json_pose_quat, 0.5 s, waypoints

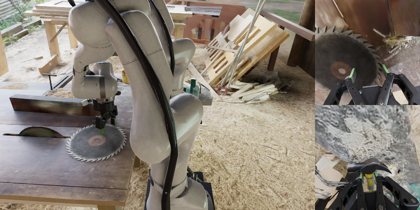R 126 -670 19, -14 9 -99, -54 -84 0, 39. L 311 -110 113, 2 6 -100, -33 -94 -6, 88. Camera -6 819 823, 6 -86 -51, -100 -8 0
{"right": {"position": [0.126, -0.670, 0.019], "rotation": [0.022, -0.957, 0.280, 0.078], "gripper": 0.039}, "left": {"position": [0.311, -0.110, 0.113], "rotation": [0.030, -0.985, 0.167, -0.006], "gripper": 0.088}}

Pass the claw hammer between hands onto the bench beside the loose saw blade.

{"right": {"position": [0.128, -0.671, 0.064], "gripper": 0.000}, "left": {"position": [0.322, -0.072, 0.114], "rotation": [0.031, -0.985, 0.168, -0.006]}}
